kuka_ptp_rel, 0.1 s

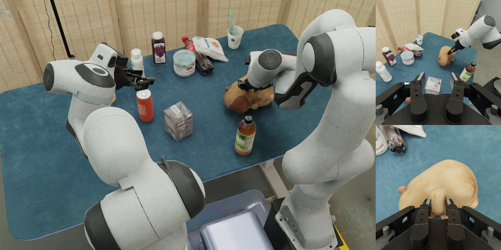R joints -2 2 -5 -150 -75 178 36, 485 -235 125, 44 -10 -89, -22 -97 -1, 24. L joints 0 -42 14 -155 -52 118 47, 393 187 394, 36 -74 -56, -86 -50 11, 49. Camera -471 276 1277, 59 -15 -80, -26 -97 0

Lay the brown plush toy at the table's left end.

R: PTP_REL {A1 0.04, A2 -1.86, A3 0.68, A4 -1.17, A5 6.32, A6 -0.71, A7 -5.76}
R: GRIP(0.1)
L: GRIP(48.5)
